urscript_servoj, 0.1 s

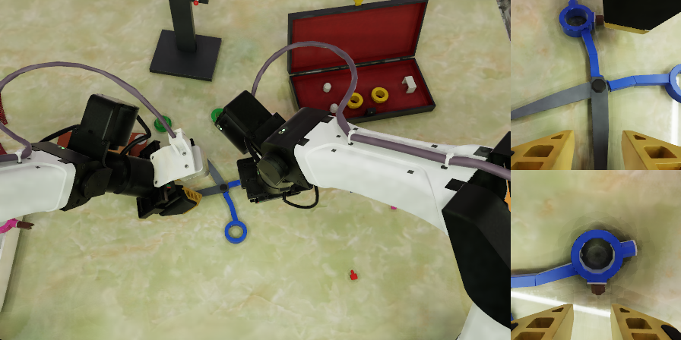R joints 45 110 71 -39 9 31, 294 -48 27, 25 4 -97, 22 -98 2, 24. L joints -25 98 43 -4 36 45, 284 75 34, 14 -70 -70, -98 -21 1, 32. Camera 2 3 707, 42 -4 -91, -2 -100 4
servoj([0.7906, 1.9152, 1.2387, -0.6752, 0.1515, 0.5432]) # right
rq_move(189) # right
servoj([-0.4287, 1.7055, 0.7463, -0.0736, 0.6308, 0.7810]) # left
rq_move(169) # left

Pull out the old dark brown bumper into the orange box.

servoj([0.7785, 1.9335, 1.2319, -0.6415, 0.1535, 0.5390]) # right
servoj([-0.4547, 1.7671, 0.7515, -0.0199, 0.5943, 0.7538]) # left
rq_move(172) # left
